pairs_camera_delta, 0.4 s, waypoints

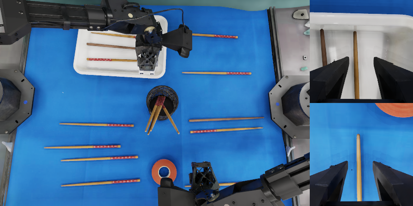R 124 245 597, -1 21 98, -5 -98 21, 28. L -24 -143 676, -3 22 98, -3 98 -22, 28. Camera 665, 2 -21 -98

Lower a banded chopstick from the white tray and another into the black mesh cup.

R: position x=-2 y=+5 z=+19 rotation rx=-0.1 ry=-0.1 rz=+0.0 grip=+1 | L: position x=+2 y=+1 z=+20 rotation rx=+0.1 ry=+0.2 rz=-0.3 grip=+1
